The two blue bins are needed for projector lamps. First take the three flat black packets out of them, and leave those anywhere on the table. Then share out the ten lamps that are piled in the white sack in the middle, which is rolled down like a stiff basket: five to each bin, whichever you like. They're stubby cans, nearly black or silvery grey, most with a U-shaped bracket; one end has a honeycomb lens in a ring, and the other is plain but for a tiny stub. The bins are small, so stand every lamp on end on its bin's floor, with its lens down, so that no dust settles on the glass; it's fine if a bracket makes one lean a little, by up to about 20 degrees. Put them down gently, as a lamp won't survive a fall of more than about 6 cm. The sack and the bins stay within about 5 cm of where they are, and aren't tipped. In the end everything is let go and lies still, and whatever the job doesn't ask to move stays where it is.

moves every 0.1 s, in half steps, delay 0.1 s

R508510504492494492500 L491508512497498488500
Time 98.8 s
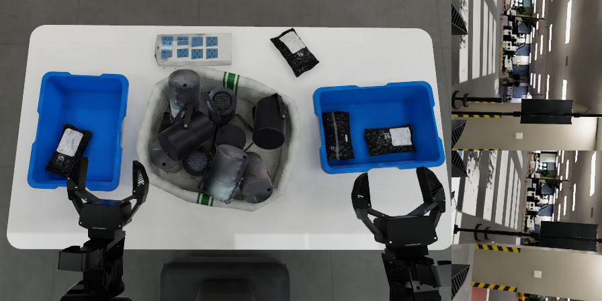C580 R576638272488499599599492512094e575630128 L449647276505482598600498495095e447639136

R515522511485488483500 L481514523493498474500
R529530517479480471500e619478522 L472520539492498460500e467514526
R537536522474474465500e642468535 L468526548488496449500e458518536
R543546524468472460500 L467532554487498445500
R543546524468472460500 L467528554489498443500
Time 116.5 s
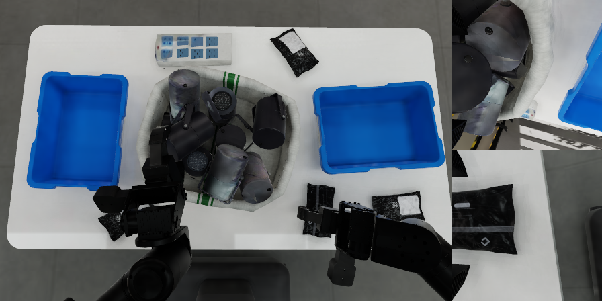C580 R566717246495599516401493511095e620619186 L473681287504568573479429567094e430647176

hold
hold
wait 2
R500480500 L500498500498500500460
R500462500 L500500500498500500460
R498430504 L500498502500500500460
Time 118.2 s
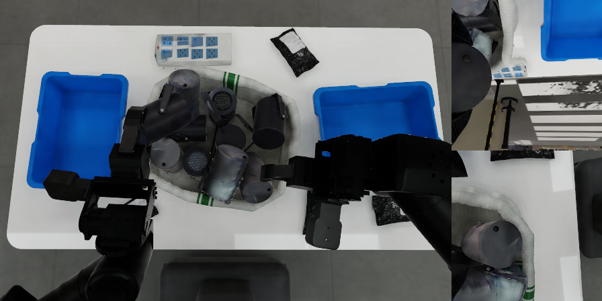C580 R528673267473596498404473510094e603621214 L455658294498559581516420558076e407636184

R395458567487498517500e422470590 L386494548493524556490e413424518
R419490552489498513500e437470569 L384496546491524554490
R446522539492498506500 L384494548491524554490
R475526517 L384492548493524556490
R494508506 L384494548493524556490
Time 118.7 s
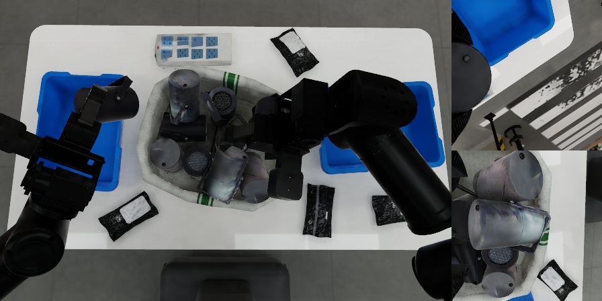C580 R509671278463592489407464511094e588618229 L427659305488562577565446554076e388617189

L384496546491524556490
L384498546489522556490
L396530541480516547490e503488530
L410562536470510539490
L441568525471502525490
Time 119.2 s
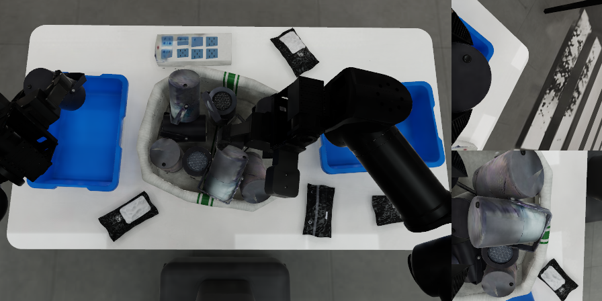C580 R509671278463592489407464511094e587617230 L402668315474567570590490543076e383607195

L459556520475496515490
Re510492502 L481530511486498507490
Re510492502 L492502508
L496492506
L498494502
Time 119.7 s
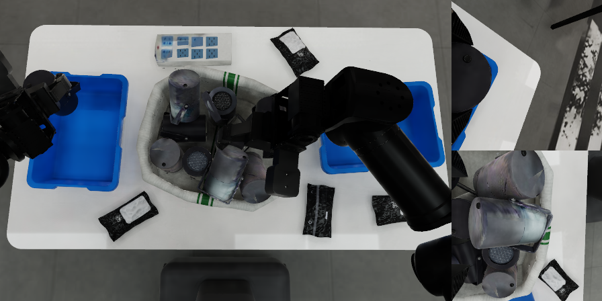C580 R510671279463592489407464511094e587617230 L397675317469573561590501544076e388610202

L498496502
L498496502
L498496502
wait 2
R490522496500502502500 L500520504502500498490
R481544489 L500542508502500496490
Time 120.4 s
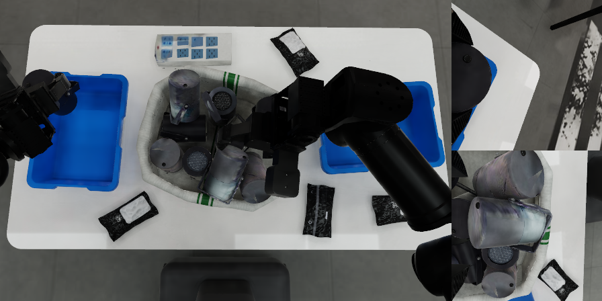C580 R509672279462592490408463511094e587617230 L396675318469571563590500544076e388611202

R479550485 L502570500
R479544487496500502500 L500580496
R484534493 L500566494
R490530494 L500546494
R490524494 L500532498
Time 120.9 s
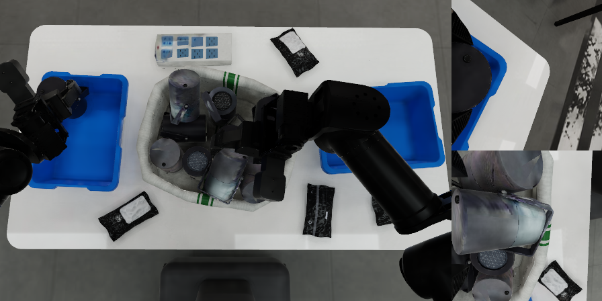C580 R505682277461592489408463512094e584620229 L397690319470572562590500544076e392616203

R490526494 L500530496
R492516494 L500528496
R496506496 L500528496
L500518496
L500510496
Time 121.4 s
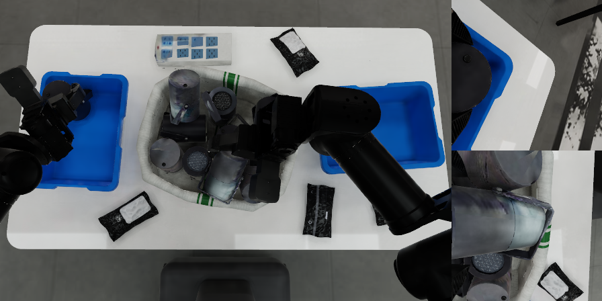C580 R504685276461592488408463512094e582621229 L397696318470572562590500544076e394618204

L500504498
L500504498
L500504498
L500504498
hold
R500502498500500500460 L500502500500500500514
R500502500500500500460 L500502500500500500511
R500502500500500500460 L500502500500500500508
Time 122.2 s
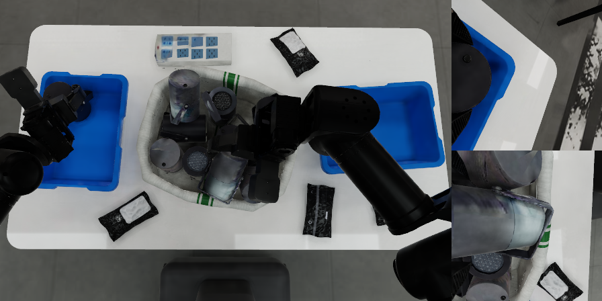C580 R503685276461591488408462512075e582621229 L396696319470572562590499544081e394618204

R502500500500500498460 L502500498
R502482500500500498460 L506492490
R502466500500500500460 L509482484
R502434502504502502490 L511470477
R506410508508504500490 L515462471
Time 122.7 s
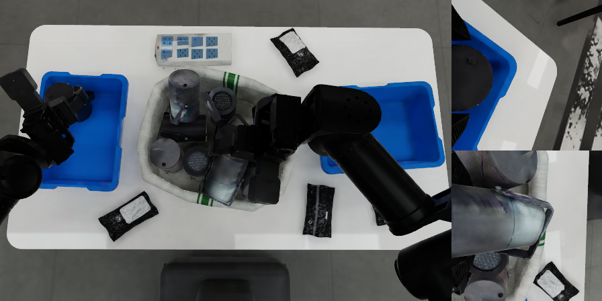C580 R504681275463592488407464512076e584620229 L398693316470572562590500544085e393617202

R513386513516504501490 L531446475500504500500
R523372515524506499490 L547430482498508500500
R527364517528508501490 L570436497498514498500
R525364513528506501490 L586448508498520498500
R551392523528506495490e564448497 L596464509496522498500
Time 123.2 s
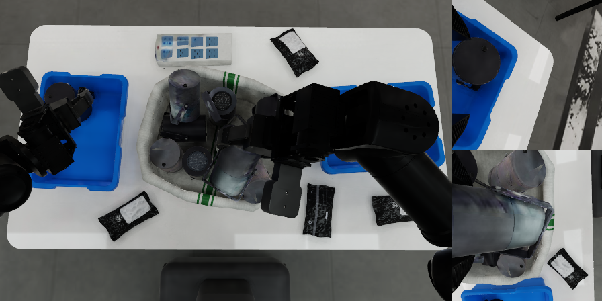C580 R510653278464593505407464512076e595616227 L409680312474574563592500538085e389613200

R573416532532508494490e575440488 L602472509496522498500
R602470539531506489490 L604478509496522498500e529520527
R610510539527504489490 L604478509498522500500e533522530
R620530542525506487490 L602476511498522498500
R618530540525504489490 L600476511496522498500
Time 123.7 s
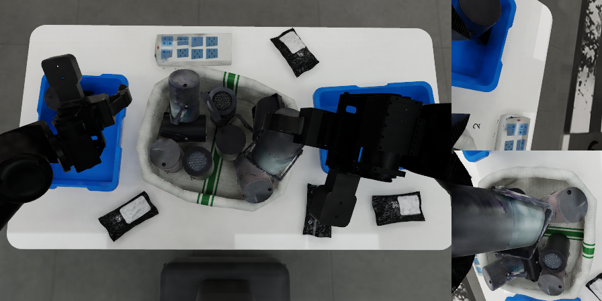C580 R536644288474591534405470507076e613605218 L437674314489576564599500517085e395616208

R620528542525504489490 L600476509496522500500
R620528542525506487490 L600478509496522500500
R620530540523506487490 L600480509496520498500
R618530540523506489490 L598480511496520500500
R620528540525506489490 L590494508496520500500
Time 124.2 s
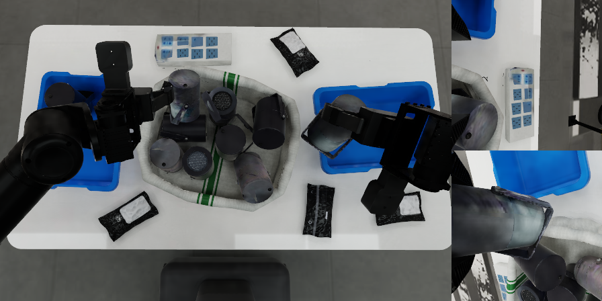C580 R566652300485583554402479505076e625599204 L464669316502579561600499498085e405617218

R622528540525506487490 L582508508498518500500
R620530538523506487490e520488455 L556524505498514500500e539514516
R620530540525506489490e516492461 L540532502498510500500e530516507
R622532540525506489490 L514522501
R624532538523506487490 L504508498
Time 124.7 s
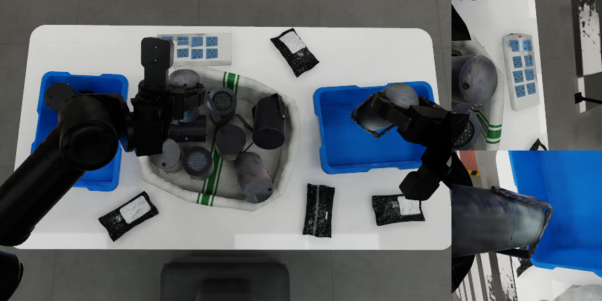C580 R597660311496569573401489505076e631596195 L477673317509580560599498487085e413619223

R616538536511506489490
R611548533501506488490
R585540532490506492490
R561534525482506495490
R529508519492504500490
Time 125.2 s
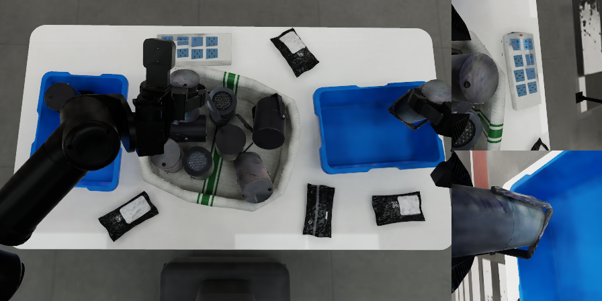C580 R621673317505571570400499508076e629599196 L477673317509580560599498487085e413619223

R511492513
R500492506
R500494506
R500494504
R500492504
R500494504
R500494504
R500496502
hold
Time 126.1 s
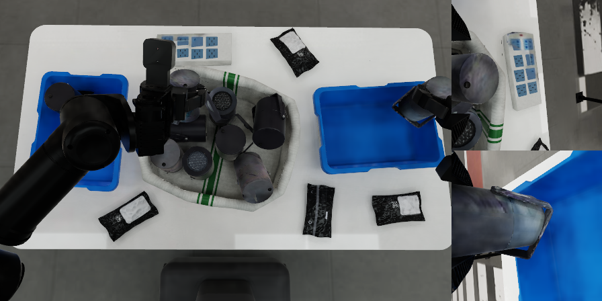C580 R622672319505571570400498509076e628600199 L477673317509580560599498487085e414619223

hold
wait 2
R500524504500498498490 L504522510500500500509
R500548508 L507542520502500498509
R496576502 L507544524500500498507
R498586498 L503540522
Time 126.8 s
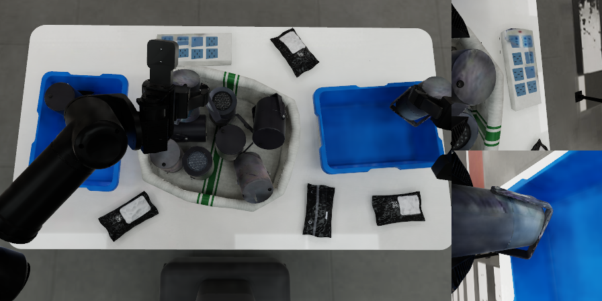C580 R622678320505570571400499508076e626603200 L478678320510579560599498486091e416620224

R500572494 L501528520
R500556494 L501520518
R502536498 L501516518
R500532498 L501516516
R500528498 L500510510
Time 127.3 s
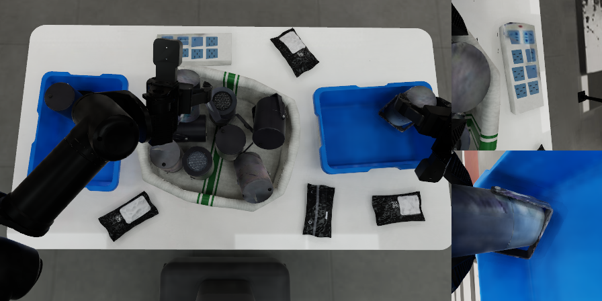C580 R623691320505571571400499509076e622609202 L479685324510580559599497486094e420621226

R498530496 L500502504
R500518498 L500498504
R498510496 L500496504
R498504498 L500496502
R498504498
